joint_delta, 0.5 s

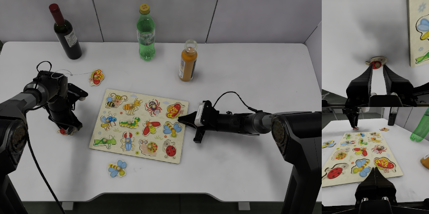R joints 8 130 -53 -78 -54 20, 362 -78 17, 24 85 -46, 96 -27 0, 0. L joints -6 116 -71 6 59 25, 326 304 25, -19 11 -98, -53 -85 1, 27. Camera 9 -3 847, 44 0 -90, 1 -100 1

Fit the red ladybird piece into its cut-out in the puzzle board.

R500503503496513500500 L500511508500474492492
